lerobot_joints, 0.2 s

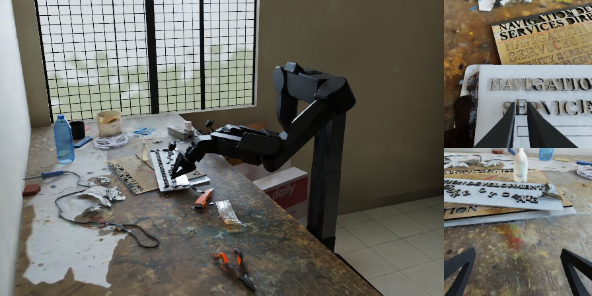R joints 2 6 -3 -112 -6 0 42, 441 -244 43, 93 -1 -37, -1 -100 1, 99. L joints 58 -9 -67 67 56 44 -47, 640 32 44, 68 -9 -73, -12 -99 2, 14. Camera 1046 1679 777, -33 -88 -34, -94 35 0
{"right_j1.pos": 2.1, "right_j2.pos": 6.2, "right_j3.pos": -2.7, "right_j4.pos": -112.1, "right_j5.pos": -6.4, "right_j6.pos": 0.3, "right_j7.pos": 42.0, "right_grip.pos": 99, "left_j1.pos": 57.7, "left_j2.pos": -9.4, "left_j3.pos": -67.5, "left_j4.pos": 66.6, "left_j5.pos": 55.5, "left_j6.pos": 44.3, "left_j7.pos": -46.7, "left_grip.pos": 14}

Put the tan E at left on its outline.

{"right_j1.pos": 2.1, "right_j2.pos": 6.2, "right_j3.pos": -2.7, "right_j4.pos": -112.1, "right_j5.pos": -6.4, "right_j6.pos": 0.3, "right_j7.pos": 42.0, "right_grip.pos": 99, "left_j1.pos": 57.3, "left_j2.pos": -9.2, "left_j3.pos": -67.6, "left_j4.pos": 66.4, "left_j5.pos": 55.6, "left_j6.pos": 44.3, "left_j7.pos": -46.4, "left_grip.pos": 11}
